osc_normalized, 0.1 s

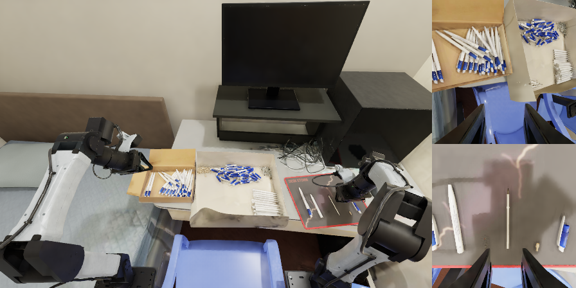R 278 -491 77, 13 2 -99, 12 -99 0, 32. L 285 266 269, 34 -45 -82, -15 -89 43, 39. Camera -105 -14 791, 70 4 -72, 3 -100 -3

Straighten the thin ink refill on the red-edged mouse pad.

[0.023, -0.009, -0.043, -0.014, 0.025, -0.002, 0.49, 0.000, 0.000, 0.000, 0.000, 0.000, 0.000, 0.19]
